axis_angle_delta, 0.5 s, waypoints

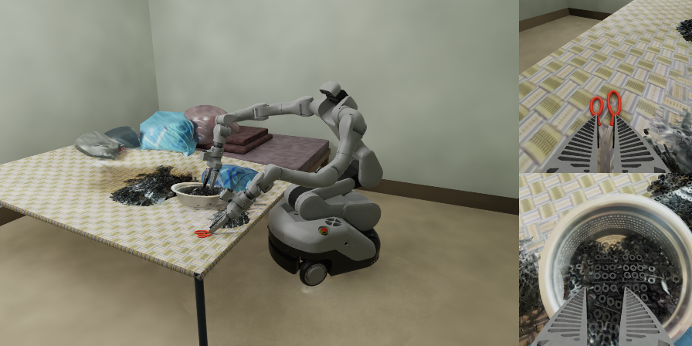R 670 -231 76, 32 12 -94, 34 -94 -1, 61. L 738 197 31, 70 -18 -69, -26 -97 -1, 25. Camera 1015 1628 841, -32 -88 -34, -94 34 0

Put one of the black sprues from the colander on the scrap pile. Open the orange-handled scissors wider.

right position: 0.1 0.1 0.2; rotation: -0.21 -0.70 0.68 0.3
left position: 0.1 0.0 0.1; rotation: -0.65 0.36 -0.67 0.5; gripper: 0.0
